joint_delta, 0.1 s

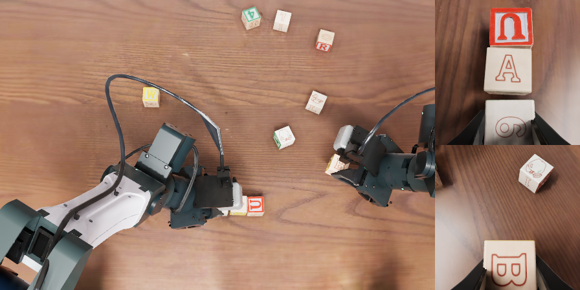R joints -11 83 41 -38 -39 -72, 263 -195 79, 27 58 -77, 90 -43 -1, 29. L joints -30 93 36 -11 34 51, 208 21 25, -1 -63 -78, -100 -2 3, 29. Camera 26 37 894, 32 -2 -95, 0 -100 2

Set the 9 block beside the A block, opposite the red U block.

R500500500500500500480 L497504502505500503479
